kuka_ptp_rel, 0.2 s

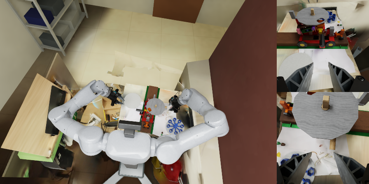R joints 36 -33 -69 -95 50 0 49, 380 -267 159, 1 39 -92, 100 0 0, 42. L joints 33 -27 -20 -98 -35 14 -64, 369 109 191, -6 -71 -70, -100 9 0, 28. Camera -155 -47 1355, 48 3 -88, 10 -99 2

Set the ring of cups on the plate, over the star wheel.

R: PTP_REL {A1 1.38, A2 1.70, A3 -1.65, A4 -1.27, A5 -2.04, A6 -0.27, A7 -0.12}
R: GRIP(41.8)
L: GRIP(28.3)
